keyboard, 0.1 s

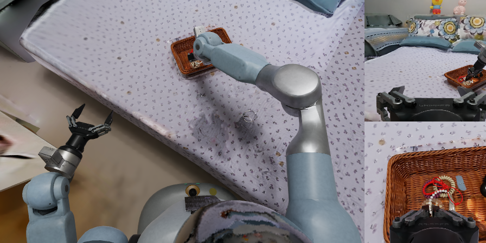R 58 878 629, -11 89 44, 96 -1 27, 6. L -286 662 283, 25 26 93, 97 -3 -25, 104. Camera 926, 0 94 33, 100 0 0

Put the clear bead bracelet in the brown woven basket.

R> f1 s1 z16
